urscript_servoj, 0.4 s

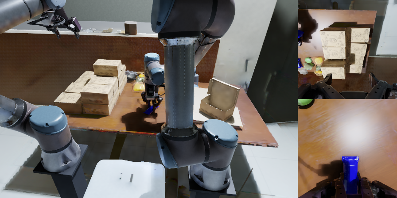R joints 109 -75 125 -140 -91 -133, 398 -32 17, 0 0 -100, -47 -88 0, 31. L joints 72 -127 113 -102 -82 -16, 370 366 414, 46 0 -89, -2 100 -1, 87. Camera -491 -128 643, 84 11 -53, 13 -99 0
servoj([1.8956, -1.3066, 2.1794, -2.4500, -1.5810, -2.3219]) # right
rq_move(166) # right
servoj([1.2639, -2.2105, 1.9722, -1.7870, -1.4302, -0.2868]) # left
rq_move(0) # left

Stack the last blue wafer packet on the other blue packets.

servoj([1.8948, -1.3584, 2.1589, -2.3768, -1.5807, -2.3230]) # right
rq_move(165) # right
